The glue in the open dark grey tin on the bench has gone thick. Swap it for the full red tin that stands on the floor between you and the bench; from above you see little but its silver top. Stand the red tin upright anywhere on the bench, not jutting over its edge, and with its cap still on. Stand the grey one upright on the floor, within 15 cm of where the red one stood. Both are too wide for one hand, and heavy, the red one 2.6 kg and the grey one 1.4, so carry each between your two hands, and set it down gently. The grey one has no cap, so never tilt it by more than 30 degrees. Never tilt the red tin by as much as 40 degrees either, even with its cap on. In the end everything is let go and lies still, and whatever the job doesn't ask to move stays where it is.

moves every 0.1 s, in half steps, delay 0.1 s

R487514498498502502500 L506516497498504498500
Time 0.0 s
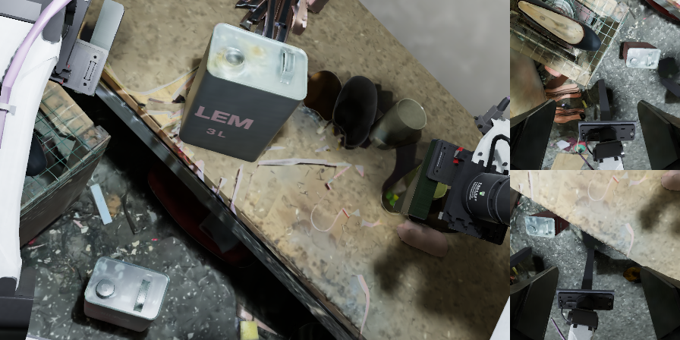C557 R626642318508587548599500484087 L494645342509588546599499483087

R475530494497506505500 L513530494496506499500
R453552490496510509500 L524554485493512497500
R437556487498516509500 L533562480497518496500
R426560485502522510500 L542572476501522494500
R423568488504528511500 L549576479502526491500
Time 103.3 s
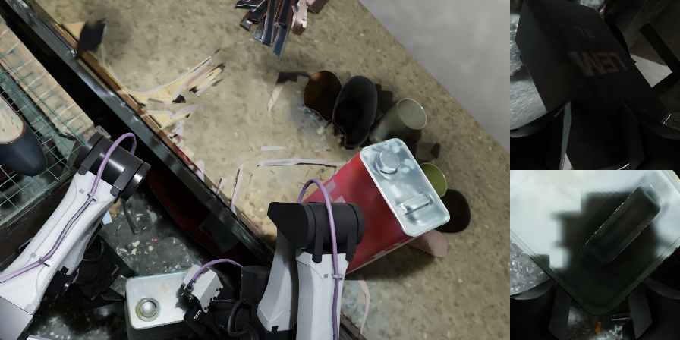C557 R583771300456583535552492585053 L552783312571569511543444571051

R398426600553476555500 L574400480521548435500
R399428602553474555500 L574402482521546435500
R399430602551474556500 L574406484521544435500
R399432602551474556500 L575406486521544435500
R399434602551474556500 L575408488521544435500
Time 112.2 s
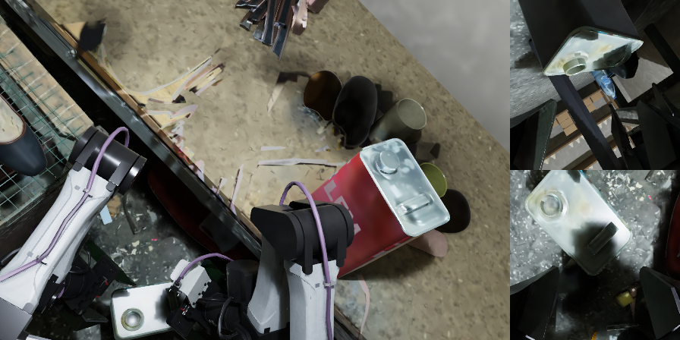C557 R575766302452580536548490587086 L545777303569572509543449574086

done
